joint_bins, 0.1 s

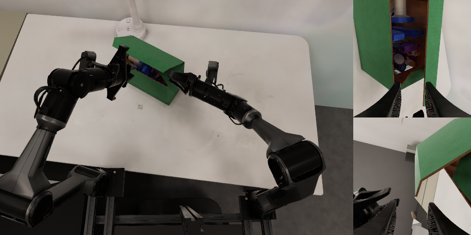R joints 22 100 -55 -51 -55 115, 341 54 254, 36 93 0, 17 -6 -98, 31. L joints -12 70 -68 -14 55 -73, 329 187 288, 64 -29 -71, 65 -28 71, 23. Camera -23 2 878, 34 4 -94, 12 -99 0

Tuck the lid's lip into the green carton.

128 128 128 128 128 128 82 128 128 128 128 128 128 61
